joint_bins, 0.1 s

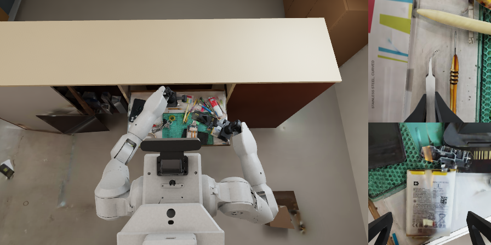R joints 16 -33 1 112 36 -36 78, 398 -283 45, 15 32 -93, 91 -42 0, 84. L joints 29 14 -39 -74 -45 26 78, 609 14 19, 4 -27 -96, -100 4 -5, 9. Camera 1 -36 1404, 32 -1 -95, -2 -100 0

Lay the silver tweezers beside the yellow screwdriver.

128 128 128 128 128 128 128 238 128 128 128 128 128 128 128 0
